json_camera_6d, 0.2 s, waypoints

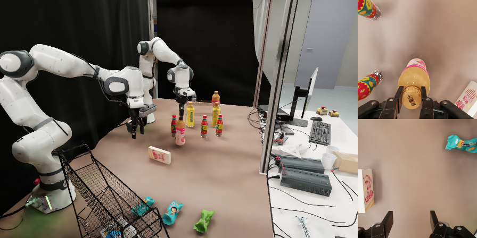R -217 84 1174, -1 92 39, -51 33 -80, 60. L 16 -10 1512, -3 92 39, 0 39 -92, 30. Camera 805, 0 -92 -39
{"right": {"position": [-0.217, 0.084, 1.174], "rotation": [0.860, 0.202, -0.468, -0.510, 0.328, -0.795], "gripper": 0.060}, "left": {"position": [0.016, -0.010, 1.512], "rotation": [1.000, 0.027, 0.007, -0.004, 0.388, -0.922], "gripper": 0.030}}

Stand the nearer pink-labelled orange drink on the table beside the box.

{"right": {"position": [-0.217, 0.083, 1.174], "rotation": [0.860, 0.201, -0.469, -0.510, 0.329, -0.795], "gripper": 0.060}, "left": {"position": [0.025, -0.008, 1.512], "rotation": [1.000, 0.000, -0.012, -0.011, 0.387, -0.922], "gripper": 0.000}}
